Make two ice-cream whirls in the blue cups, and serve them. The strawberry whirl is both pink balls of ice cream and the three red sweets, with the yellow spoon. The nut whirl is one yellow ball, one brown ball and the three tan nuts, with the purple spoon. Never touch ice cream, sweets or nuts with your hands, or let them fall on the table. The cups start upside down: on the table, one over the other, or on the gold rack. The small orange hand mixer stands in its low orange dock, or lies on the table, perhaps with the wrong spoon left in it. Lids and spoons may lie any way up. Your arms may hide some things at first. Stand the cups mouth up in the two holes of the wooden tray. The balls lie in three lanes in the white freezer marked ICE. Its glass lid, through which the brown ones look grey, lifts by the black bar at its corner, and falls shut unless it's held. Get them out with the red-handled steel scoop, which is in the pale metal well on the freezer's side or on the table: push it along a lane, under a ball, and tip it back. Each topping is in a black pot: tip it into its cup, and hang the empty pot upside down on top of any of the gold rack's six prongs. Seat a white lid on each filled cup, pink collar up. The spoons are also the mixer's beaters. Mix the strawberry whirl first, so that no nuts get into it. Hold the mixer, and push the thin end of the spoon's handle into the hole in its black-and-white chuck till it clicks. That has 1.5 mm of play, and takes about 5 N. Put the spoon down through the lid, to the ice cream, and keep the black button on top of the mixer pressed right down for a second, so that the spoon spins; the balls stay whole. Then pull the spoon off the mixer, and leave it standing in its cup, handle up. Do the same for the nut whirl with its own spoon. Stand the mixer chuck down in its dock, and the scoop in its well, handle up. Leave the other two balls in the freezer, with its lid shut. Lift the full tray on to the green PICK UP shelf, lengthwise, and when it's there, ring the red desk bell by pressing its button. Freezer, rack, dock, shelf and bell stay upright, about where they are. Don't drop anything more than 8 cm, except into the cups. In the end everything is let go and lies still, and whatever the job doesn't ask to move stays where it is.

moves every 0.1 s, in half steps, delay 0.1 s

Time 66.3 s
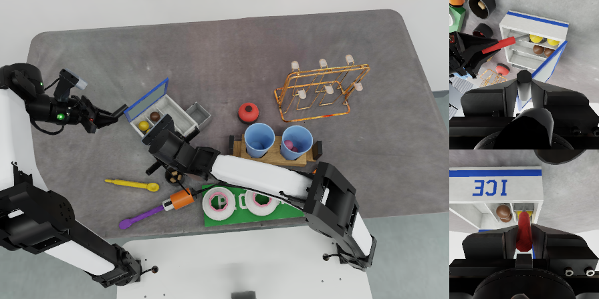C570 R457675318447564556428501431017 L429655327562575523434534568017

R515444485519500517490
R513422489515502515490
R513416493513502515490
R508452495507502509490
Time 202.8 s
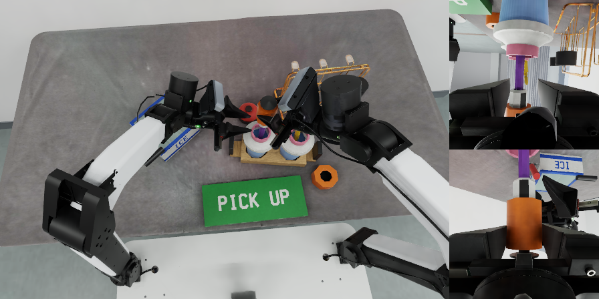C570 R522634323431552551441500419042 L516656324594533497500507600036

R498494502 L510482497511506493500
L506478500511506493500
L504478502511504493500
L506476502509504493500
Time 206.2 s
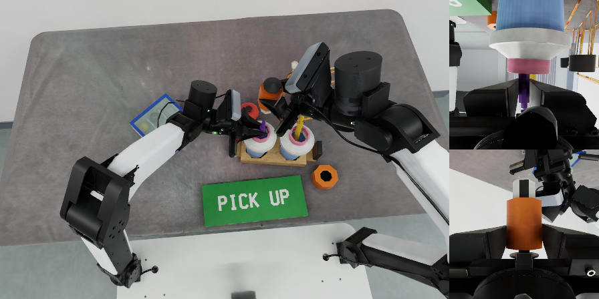C570 R522619324431549552440502420042 L526661321595529493507504600014

R500498496 L497506508
L497504508
R500504498 L497504508
L497504508
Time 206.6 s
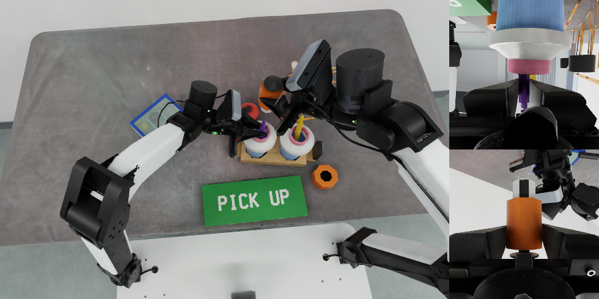C570 R522618324431550552441502420042 L527662321595529493506504600014

L497504508
L498504506
L498504506
L498502504
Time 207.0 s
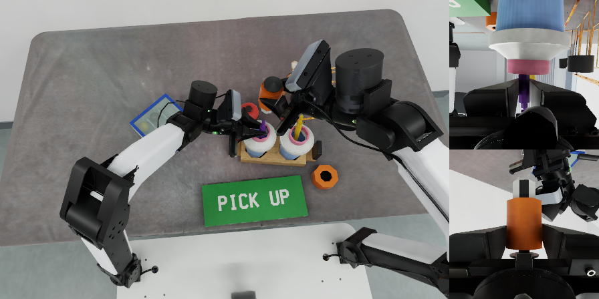C570 R522618324431550552441501420042 L526662321595530494505503600014

L498502504
hold
hold
hold
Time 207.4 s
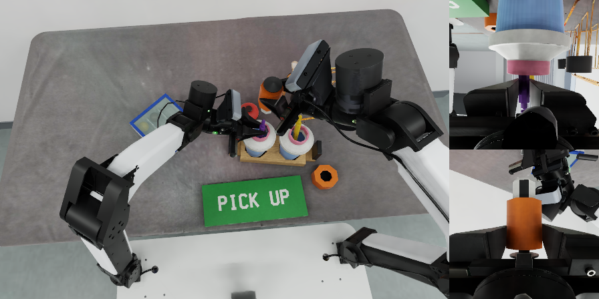C570 R522618324431550552441501419042 L526662322595530495505503600013

hold
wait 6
L502500498500502498524
L500500498500502498524
L503494490498504496518
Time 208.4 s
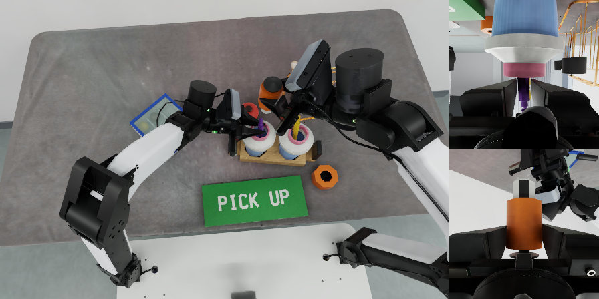C570 R522618324431550552441501419042 L525663324595532498501502600026

L509486479496510494500
L509488483496508494500
L505490488498506496500
L502492494
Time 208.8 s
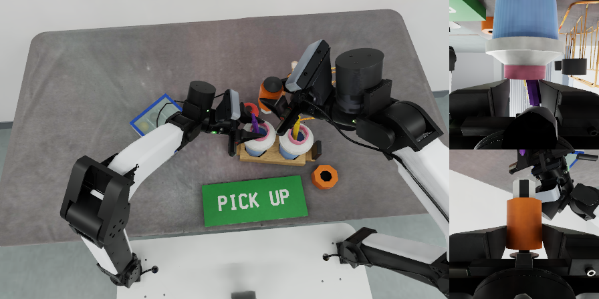C570 R522618324431550552441501419042 L526663323595531496503502600036

R517500491 L476488498
R535500482500498500490 L450484501
R566504472498496498490 L432484503486486501532
R584512466496494496490 L428492501474474504532
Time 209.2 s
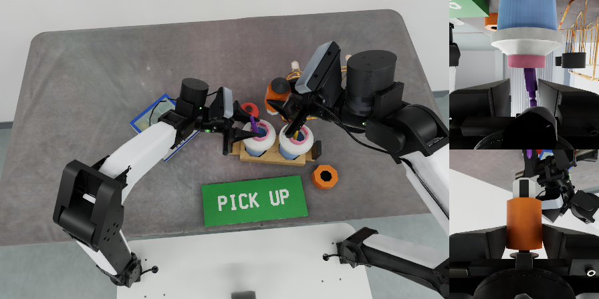C570 R527617322430550552441501419042 L520660323595530496503503600043

R599526461495492492490 L450498499460460503519
R603536459495488490490 L468506502452448505500
R597550452495488492490 L480508505448442504500
R590556444496488498490 L480508507448442504500
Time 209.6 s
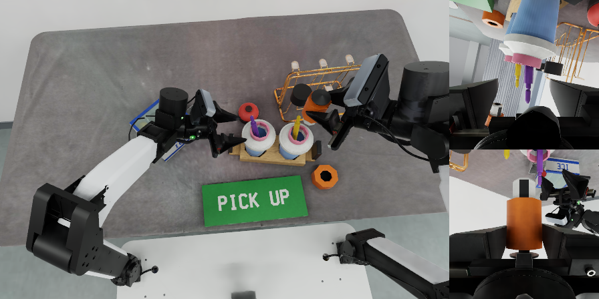C570 R547621316432554550442503418042 L510660322593533513477528593068

R576570441498488504490 L478508507450442503500
R562580442501490508490 L476510506450440505500
R542596449503492510490 L476510504448440504500
R527600456505492510490 L474514504446440504500
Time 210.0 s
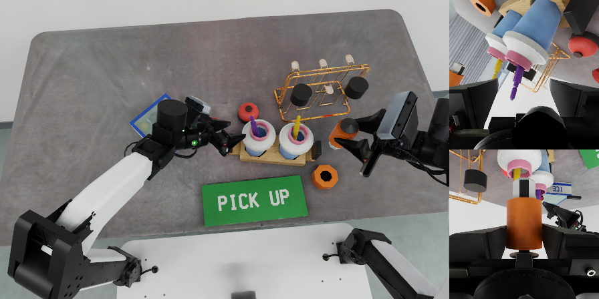C570 R563635307431554548444501417042 L507660321584543533447553567068

R520606467505494508490 L472518502446440504500
R518606475504494506490 L472514502448440504500
R515600481504494504490 L472510502450442505500
R515594485504494504490 L470510500450442505500
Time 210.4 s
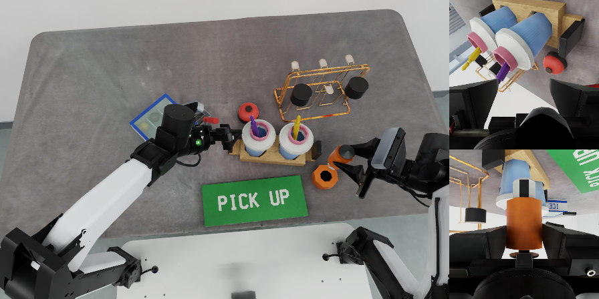C570 R569657302429552547445500417042 L502663320569558543429567523068

R509572489504496504490 L472514502446442504500
R505550490504496504490 L476518504444444504500
R498522494504496504490 L480524505443446506500
R492504493502498506490 L482524503443446508500
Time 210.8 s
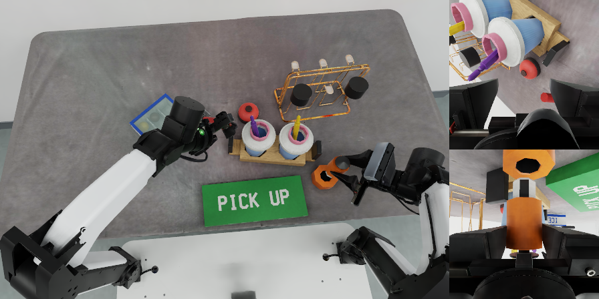C570 R572671301429552547446503416042 L499664320554574541429566476068

R490496493499498508490 L484522503443444510500
R491496491497500510490 L486524501445444512500
R491496491497500510490 L490530501445444514500
R489496491497500508490 L492534501447444516500
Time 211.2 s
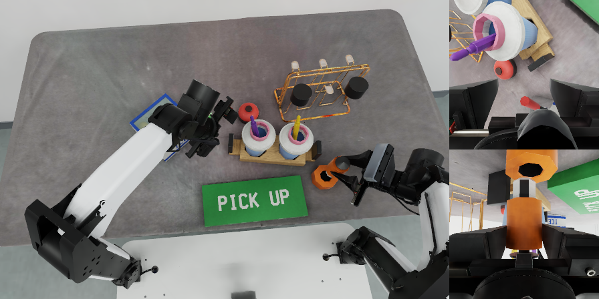C570 R573671301428552547447504415042 L499666321539588527442547433068

R490498493498500506490 L496540502447444520500
R494498496 L500544500446444522500
R496498498 L500546500452452523500
L500542498458460521500
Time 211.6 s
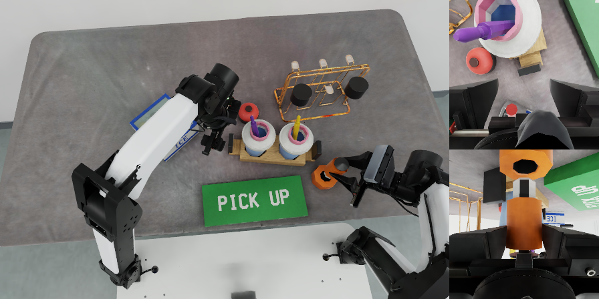C570 R572671300427550547447502415042 L502672323525597507466516407068

L496526494475478514500
L491514489487490509500
L488504493496498506500
L490504497
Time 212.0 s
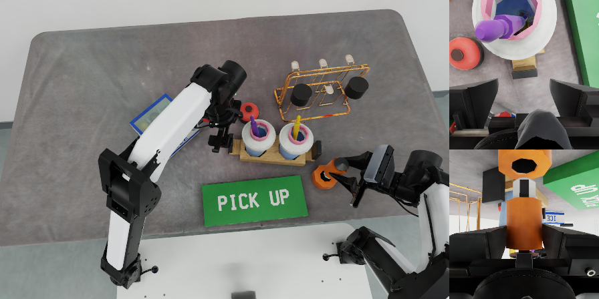C570 R571671300427550547447501415042 L503676322520598497478501402068

L492504497
L492506497
L490506497
L494504500
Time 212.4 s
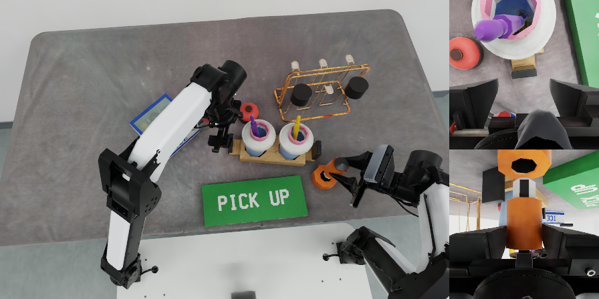C570 R571671300427550547447501415042 L503676322519598497478501402068

L496504500
hold
hold
hold
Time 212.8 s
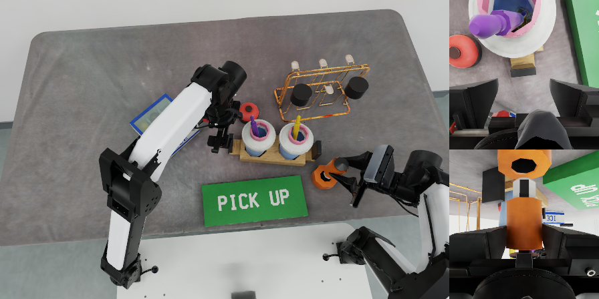C570 R571671300427550547447501415042 L502676322518598496478500402068

R500516500
R500530500
R502536502
R504530502
R502524502
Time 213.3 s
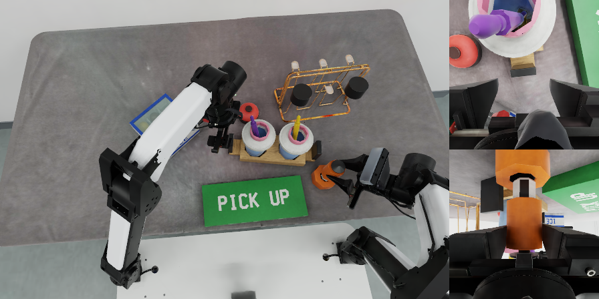C570 R571676300427549546447500415042 L502676322518598496478500402068

R502518502
R502518500
R502516500
R502518500
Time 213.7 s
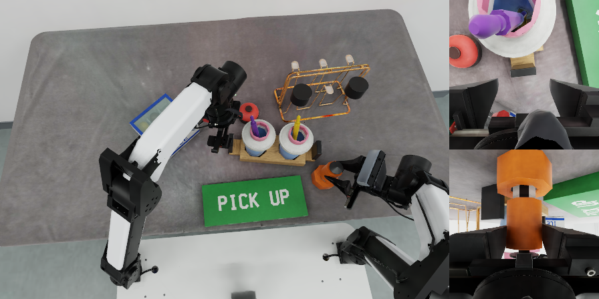C570 R571679300427549547447501415042 L502676322518598496478500402068

R502518500
R502516500
R502510500
R502506500
